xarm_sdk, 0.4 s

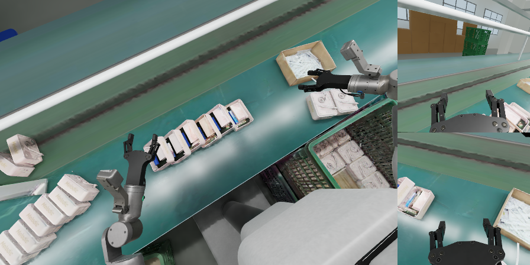R 355 -434 202, 73 31 -61, 37 -93 -3, 72. L 433 191 281, 81 -58 3, -57 -79 22, 72. Camera 218 123 815, 26 -15 -95, -51 -86 0
right.set_servo_cartesian([354.7, -434.3, 201.8, -177.1, -52.4, 19.6])
right.set_gripper_position(850)
left.set_servo_cartesian([433.2, 191.3, 280.8, 83.3, -77.2, 61.1])
left.set_gripper_position(850)

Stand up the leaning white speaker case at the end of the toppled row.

left.set_servo_cartesian([439.7, 152.1, 233.5, 92.2, -63.0, 58.2])
